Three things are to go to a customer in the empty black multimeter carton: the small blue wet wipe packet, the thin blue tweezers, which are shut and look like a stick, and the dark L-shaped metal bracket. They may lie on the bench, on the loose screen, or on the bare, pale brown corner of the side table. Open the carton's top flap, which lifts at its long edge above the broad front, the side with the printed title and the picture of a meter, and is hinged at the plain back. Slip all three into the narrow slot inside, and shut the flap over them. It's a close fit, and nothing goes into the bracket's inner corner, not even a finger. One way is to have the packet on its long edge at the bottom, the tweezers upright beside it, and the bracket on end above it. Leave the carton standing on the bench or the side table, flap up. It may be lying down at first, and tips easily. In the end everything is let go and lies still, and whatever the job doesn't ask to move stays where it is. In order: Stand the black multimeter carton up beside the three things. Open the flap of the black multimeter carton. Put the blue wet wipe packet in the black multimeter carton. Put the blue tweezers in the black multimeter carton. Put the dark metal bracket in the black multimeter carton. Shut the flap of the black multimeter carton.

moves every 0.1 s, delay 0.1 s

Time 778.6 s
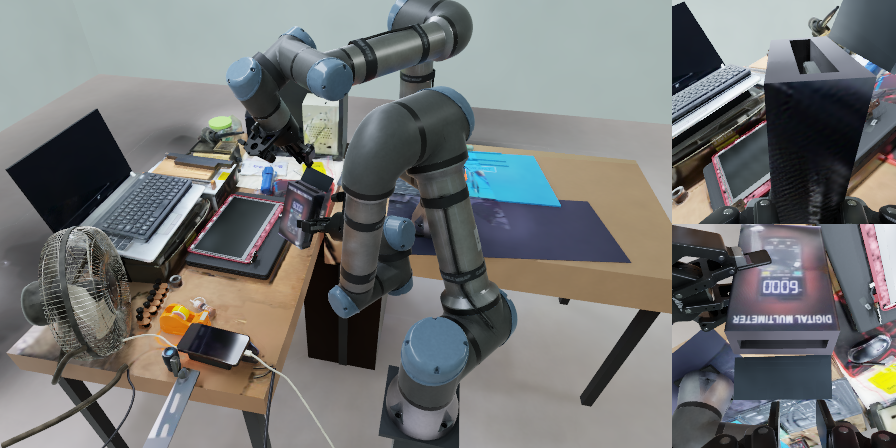C540 R480651491526592529425501566030 L477692478425536556566530569034

R538498538479501521471 L518508517523500478490
R532522532488501512478 L512506511515500485490
R522541523494500506492 L507504507509500491490
R512544512497500502500 L504503503505500495490
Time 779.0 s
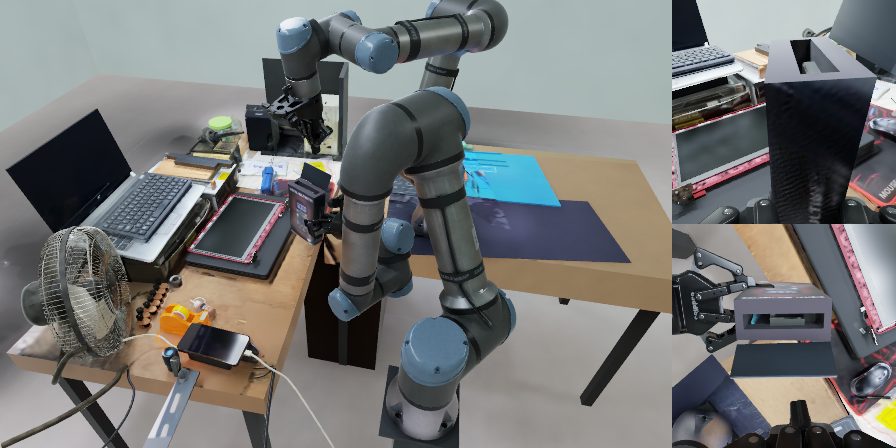C540 R488651499510599512425500566001 L481693482432537563569506572034

R505541505 L502502501502500497490
R502529502 L501502500
R501519501 L500502500
R501511501
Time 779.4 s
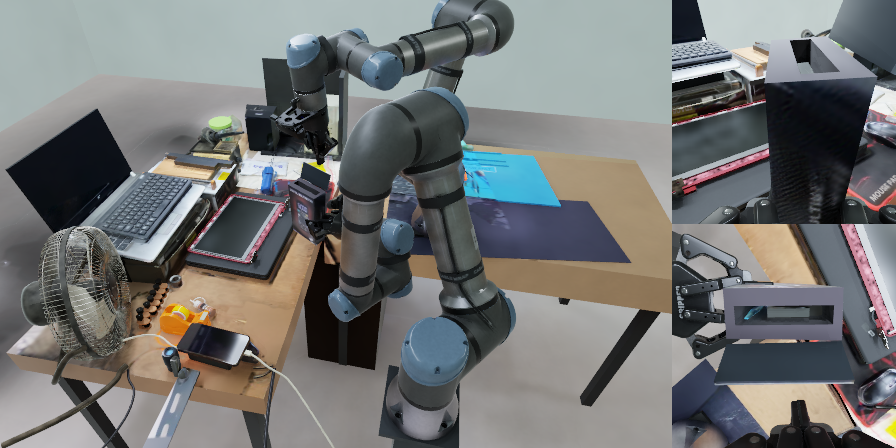C540 R489660500509599510425500566001 L481694483432537564569502572034

R501506501
R501503501
R501502501
hold
